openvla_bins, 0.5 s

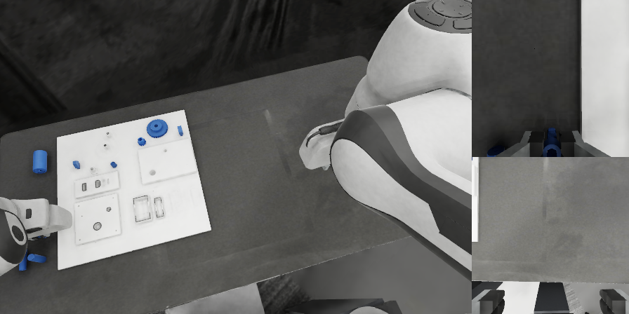R 201 -2 525, 3 46 89, 96 -27 11, 78. L -486 192 748, 0 43 90, 97 -23 11, 12. Camera 790, -1 -43 -90

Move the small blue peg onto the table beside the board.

128 128 128 128 128 128 254 128 128 129 128 128 128 20
